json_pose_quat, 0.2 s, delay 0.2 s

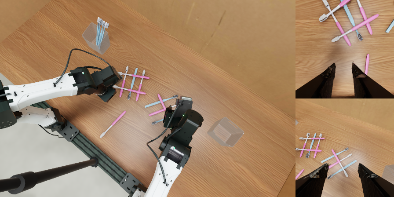R 365 -156 216, 62 35 -71, 48 -88 -2, 54. L 262 144 120, 22 -1 -98, -9 -100 -1, 35. Camera 170 -147 946, 21 15 -97, 62 -79 1
{"right": {"position": [0.365, -0.156, 0.216], "rotation": [0.103, -0.895, -0.227, -0.370], "gripper": 0.054}, "left": {"position": [0.262, 0.144, 0.120], "rotation": [0.001, 0.993, -0.044, 0.109], "gripper": 0.035}}

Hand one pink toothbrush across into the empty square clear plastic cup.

{"right": {"rotation": [0.103, -0.895, -0.227, -0.371]}, "left": {"position": [0.240, 0.103, 0.118], "rotation": [-0.007, 0.997, -0.027, 0.074], "gripper": 0.036}}
